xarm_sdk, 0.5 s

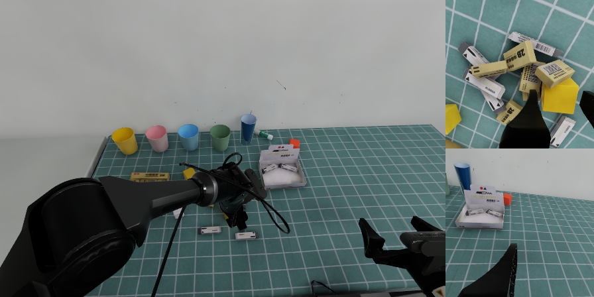R 177 -318 177, 93 -10 -35, -5 -99 15, 100. L 278 13 41, 15 -4 -99, -92 -38 -13, 54. Camera 25 49 603, 66 -3 -75, -3 -100 1
right.set_servo_cartesian([176.9, -318.3, 177.3, 157.2, -67.7, 18.4])
right.set_gripper_position(850)
left.set_servo_cartesian([278.4, 12.9, 41.0, -172.7, -5.4, -68.2])
left.set_gripper_position(463)

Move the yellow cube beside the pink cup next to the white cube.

right.set_servo_cartesian([177.0, -318.4, 177.5, 157.0, -67.7, 18.6])
left.set_servo_cartesian([278.1, 12.9, 38.1, -172.7, -5.7, -68.4])
left.set_gripper_position(466)
